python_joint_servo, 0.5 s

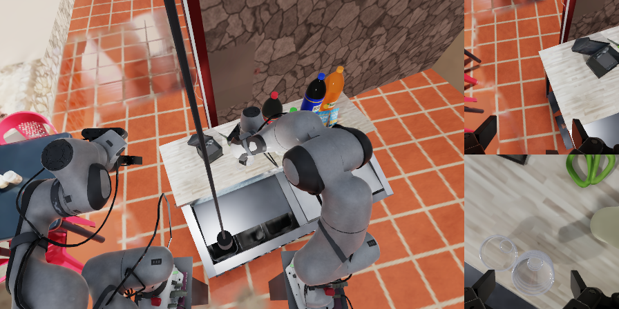R joints 15 23 6 -124 -4 146 -32, 524 -102 67, 0 0 -100, 82 -57 0, 88. L joints 5 -63 6 -162 3 126 9, 345 361 391, 45 1 -89, -2 -100 -2, 88. Camera -99 -12 1135, 52 -1 -85, -5 -100 -2
right.servo_j([0.258, 0.398, 0.104, -2.169, -0.071, 2.554, -0.567])
right.gripper.move(0.088)
left.servo_j([0.084, -1.103, 0.105, -2.829, 0.044, 2.192, 0.150])
left.gripper.move(0.088)

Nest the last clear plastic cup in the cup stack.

right.servo_j([0.245, 0.355, 0.130, -2.183, -0.084, 2.526, -0.675])
